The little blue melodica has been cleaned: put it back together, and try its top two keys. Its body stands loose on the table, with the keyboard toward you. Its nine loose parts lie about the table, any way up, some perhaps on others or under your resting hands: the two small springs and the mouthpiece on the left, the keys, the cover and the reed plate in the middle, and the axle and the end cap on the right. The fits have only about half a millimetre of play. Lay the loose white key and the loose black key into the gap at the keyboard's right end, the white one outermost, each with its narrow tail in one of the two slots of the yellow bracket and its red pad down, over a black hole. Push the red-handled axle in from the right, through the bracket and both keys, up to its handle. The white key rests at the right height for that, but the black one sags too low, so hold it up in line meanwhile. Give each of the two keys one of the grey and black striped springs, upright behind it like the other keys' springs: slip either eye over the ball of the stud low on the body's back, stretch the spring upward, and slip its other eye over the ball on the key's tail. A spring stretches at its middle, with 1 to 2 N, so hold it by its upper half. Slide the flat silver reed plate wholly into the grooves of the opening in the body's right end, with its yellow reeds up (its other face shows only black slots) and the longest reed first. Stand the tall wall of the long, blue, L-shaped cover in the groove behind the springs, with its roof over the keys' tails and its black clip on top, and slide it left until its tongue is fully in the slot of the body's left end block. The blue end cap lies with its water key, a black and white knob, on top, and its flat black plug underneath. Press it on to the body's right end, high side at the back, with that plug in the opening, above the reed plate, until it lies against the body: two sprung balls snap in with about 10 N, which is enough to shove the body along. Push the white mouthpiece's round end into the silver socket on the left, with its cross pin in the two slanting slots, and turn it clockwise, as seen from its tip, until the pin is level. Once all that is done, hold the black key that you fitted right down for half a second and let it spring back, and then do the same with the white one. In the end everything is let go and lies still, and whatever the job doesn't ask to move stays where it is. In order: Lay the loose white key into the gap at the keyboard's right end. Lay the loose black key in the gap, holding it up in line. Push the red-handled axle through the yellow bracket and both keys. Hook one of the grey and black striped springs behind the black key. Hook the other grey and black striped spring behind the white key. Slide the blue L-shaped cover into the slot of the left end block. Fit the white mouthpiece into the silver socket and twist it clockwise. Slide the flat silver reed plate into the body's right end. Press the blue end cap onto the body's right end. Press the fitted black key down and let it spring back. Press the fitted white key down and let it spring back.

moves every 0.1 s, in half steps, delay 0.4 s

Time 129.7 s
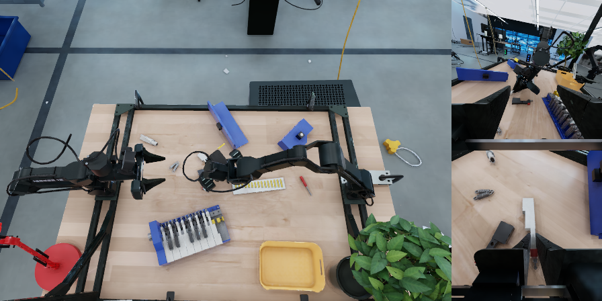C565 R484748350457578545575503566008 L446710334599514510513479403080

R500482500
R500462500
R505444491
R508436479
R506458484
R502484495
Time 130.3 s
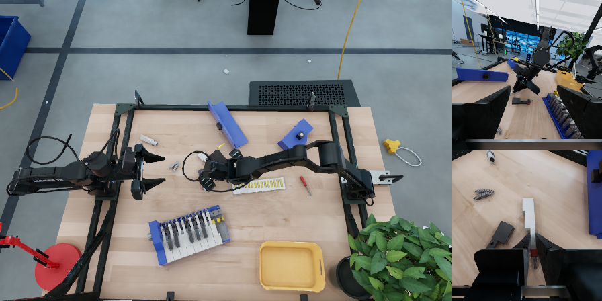C565 R484746350458579545575502566008 L446710334599514510513479403080

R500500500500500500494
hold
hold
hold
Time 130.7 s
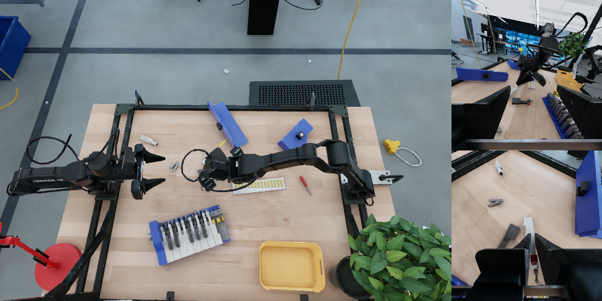C565 R484737347457578545575502566000 L446710334599514510513479403080

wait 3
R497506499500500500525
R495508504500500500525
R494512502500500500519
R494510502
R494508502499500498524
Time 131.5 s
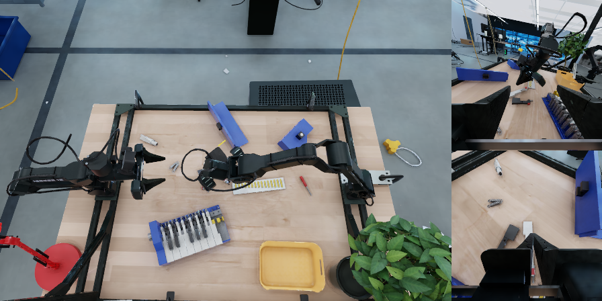C565 R484737347457578545575502566006 L446710334599514510513479403080

R496508502499500498524
R496508502500500500514
R497508503
R496508502
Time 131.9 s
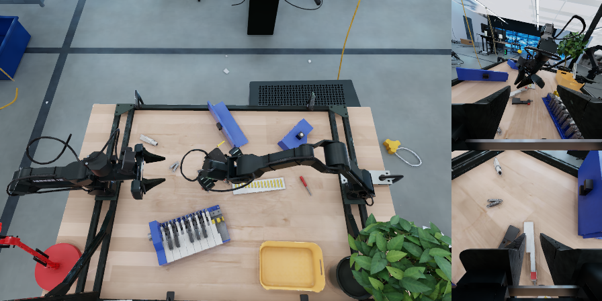C565 R483739348457578546575503566034 L446710334599514510513479403080

R497508499
R498508501
R496506502
R496506502
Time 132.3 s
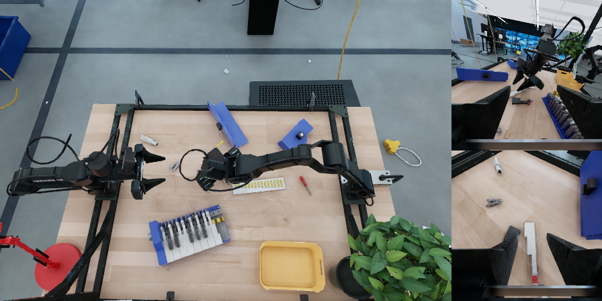C565 R482741348458578546575502566048 L446710334599514510513479403080

R496510502
R496508502
R496506502
hold
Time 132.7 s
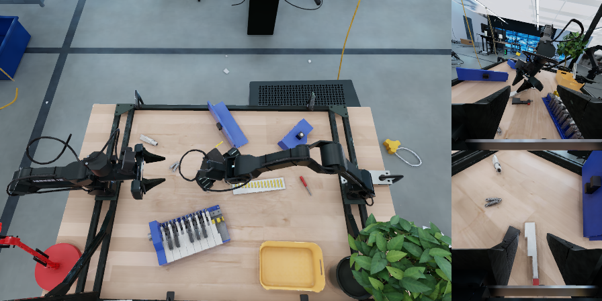C565 R482742348458578546575502566048 L446710334599514510513479403080

hold
hold
hold
hold
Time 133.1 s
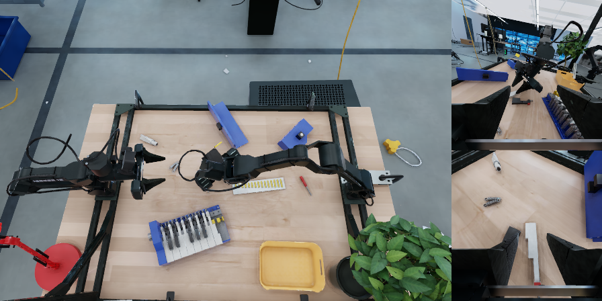C565 R481743349458578546575502566048 L446710334599514510513479403080

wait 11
R500508500500498500482
R500512500500498500482
R502514499500498500489
R500512500
R498514501
R494510502
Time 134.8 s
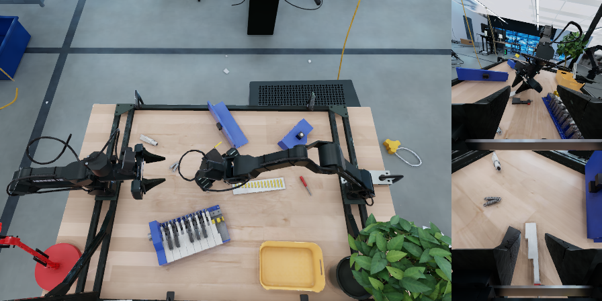C565 R481744349457578545574502567032 L446710334599514510513479403080

R496508502
R496506502
R495506504
R497508503
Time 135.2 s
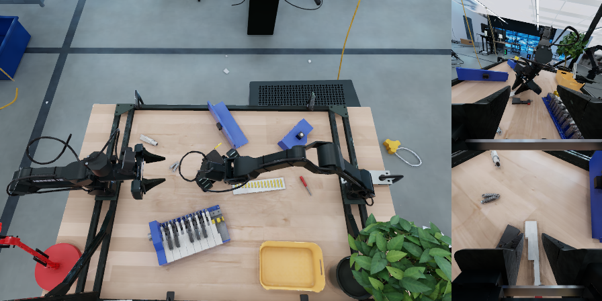C565 R481747349457578545574502567031 L446710334599514510513479403080

R497508503
R495506504
R497504503
R496504502
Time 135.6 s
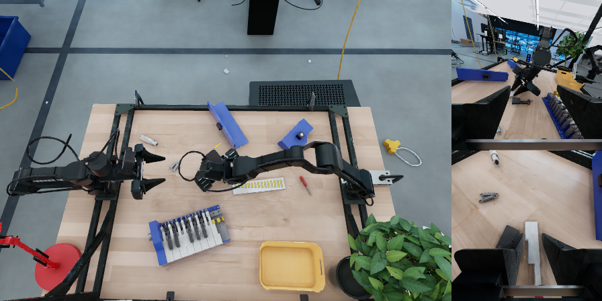C565 R480748350457578545574503567031 L446710334599514510513479403080

R496506502
R497508503
R497508503
R495506504
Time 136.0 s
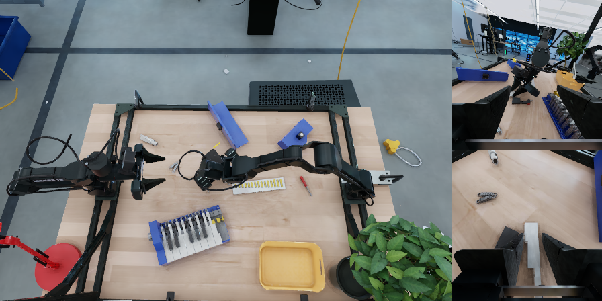C565 R479749351457578545574503567031 L446710334599514510513479403080

R497502503
hold
hold
R499502498500500500481
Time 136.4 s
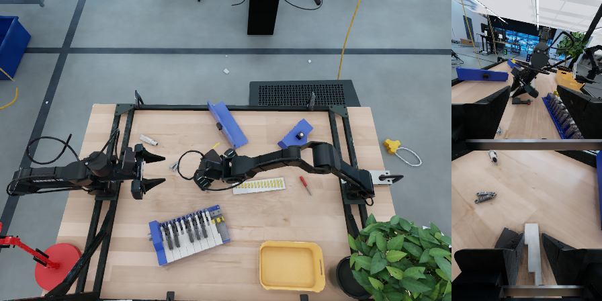C565 R479750351457578545574503567031 L446710334599514510513479403080

R500502500500500500481
R500500500500500500488
R500502500500500500490
R499500498500500500490
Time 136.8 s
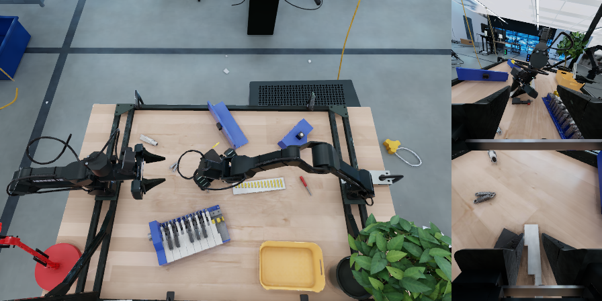C565 R479750351457578545574502567024 L446710334599514510513479403080

R500500500500500500490
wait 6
R502482499
R502462499
R504444489
R507434480
R504458483
R501484493
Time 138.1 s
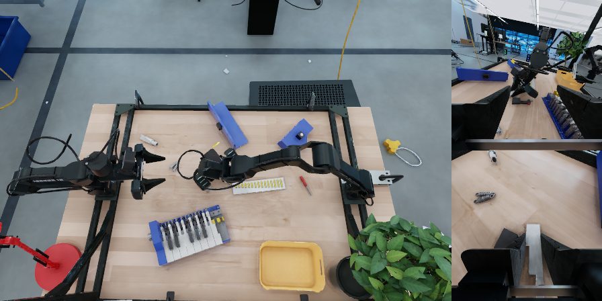C565 R479748351457579545574502567023 L446710334599514510513479403080

hold
hold
hold
hold
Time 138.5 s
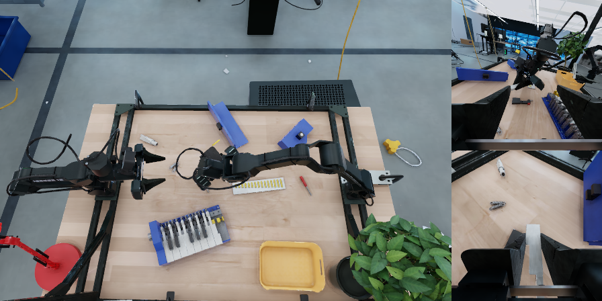C565 R480739348457578545574502567023 L446710334599514510513479403080

hold
R498500496494502502490
R500500489487506506490
R500498485482508510490
R500498480477510512490
R501498476471514513490
R502498469466516512490
R504494463462518514490
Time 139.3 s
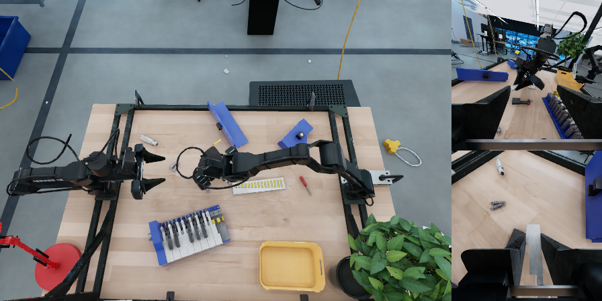C565 R480739347456580541576509564023 L446709334599514510513479403080

R507496460458520514490
R508492457454524513490
R508492453450526511490
R510486452447526509490
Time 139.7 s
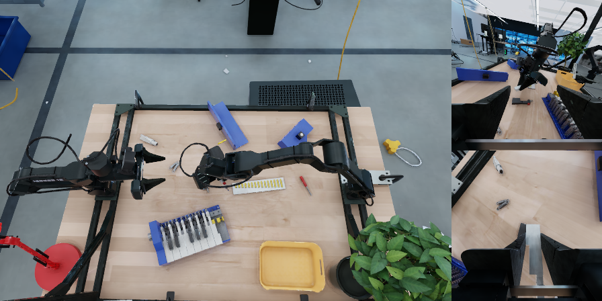C565 R480738341452583528581529551023 L446709334599514510513479403080

R514484451446526506490
R514480446443528505490
R517478447442530501490
R519476444440530497490
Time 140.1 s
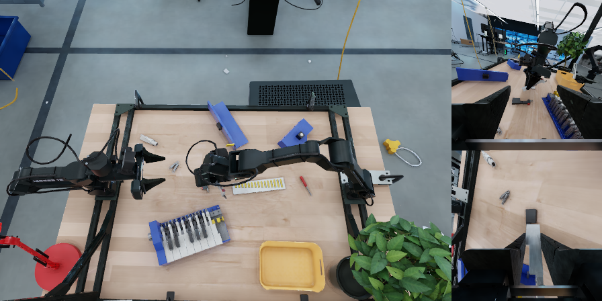C565 R481735333449585509585549522023 L446709334599514510513479403080

R520474446441528495490
R523472447442528492490
R525470448442528488490
R526470450445526484490
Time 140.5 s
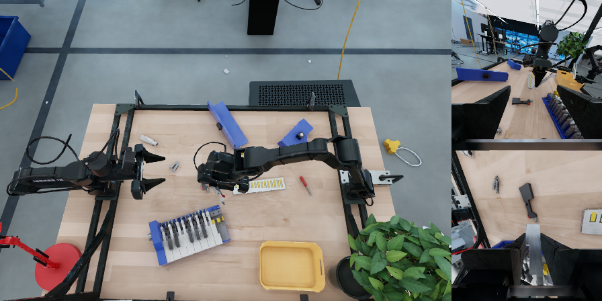C565 R484730323447584486584551483023 L446710334599514510513479403080

R528468453447524483490
R527466456451522482490
R527468460452520479490
R525468463456518480490
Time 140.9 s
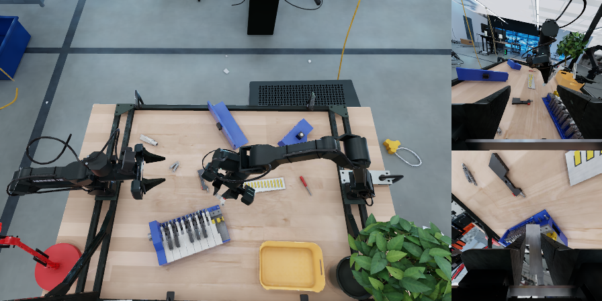C565 R489724313448578465580531449023 L446710334599514510513479403080

R525470467461516480490
R523474468463512481490
R520474476469510483490
R519480479474508485490
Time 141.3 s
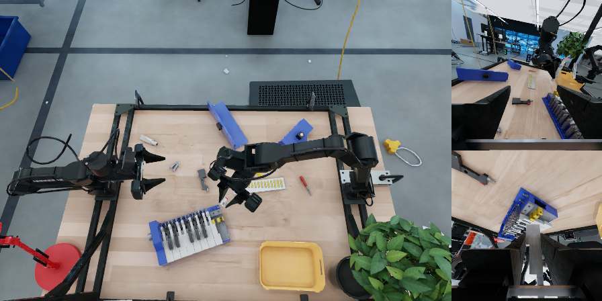C565 R494718306451570448573501432023 L446710334599514510513479403080

R513482486479508487490
R511488489487506490490
R506492493493502494490
R504498498
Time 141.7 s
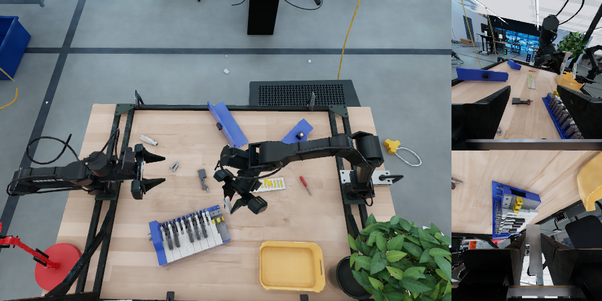C565 R498713301455563437566477429023 L446710334599514510513479403080

hold
hold
hold
hold
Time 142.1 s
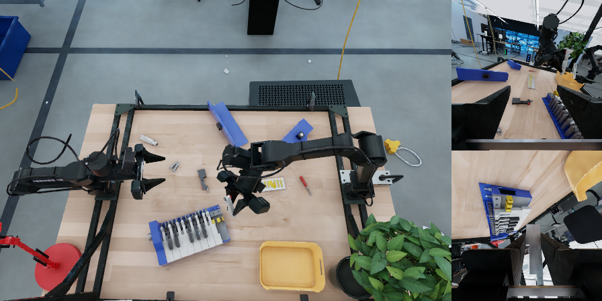C565 R499711300456561434563469429023 L446710334599514510513479403080

L518460486
L535418474
L543394468
L543400468
L544402466
L544400466
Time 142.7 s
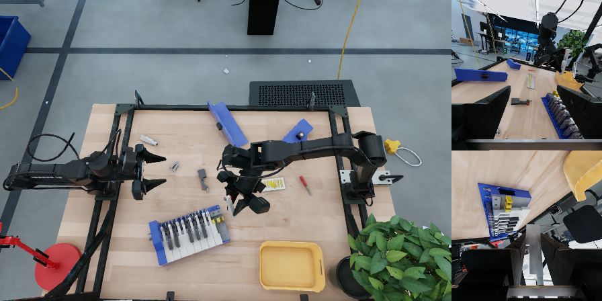C565 R499712300456561434563469429023 L449702332599514510513479403080

L542400467
L542402467
L524444481
L508482494
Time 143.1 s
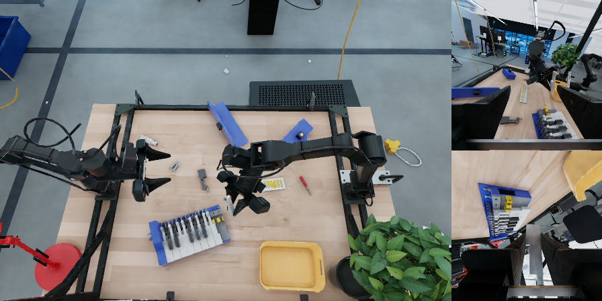C565 R499712300456561434563469429023 L458682325599514510513479403080

hold
hold
hold
hold
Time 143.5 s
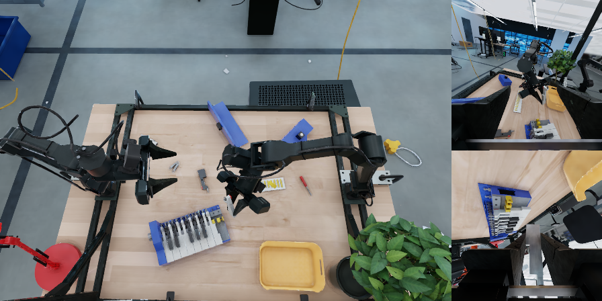C565 R499712300456561434563469429023 L464670321598515510513480403080

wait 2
L504500498496498502500
L515504494492496506500
L528510488486492513500
L540520483483488520500
L550530474480484524500
L558538468478480525500
